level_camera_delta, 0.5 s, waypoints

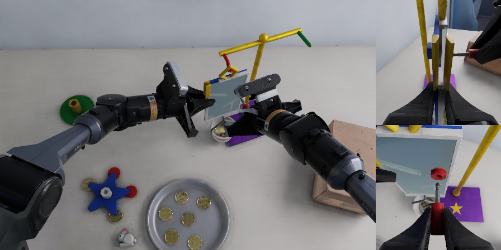R 129 656 381, -23 74 63, 93 -2 37, 14. L 38 665 418, 88 33 33, 34 3 -94, 11. Camera 862, -1 88 47, 100 1 0

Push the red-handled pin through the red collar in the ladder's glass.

R499496503501500500486 L500500500500500500494
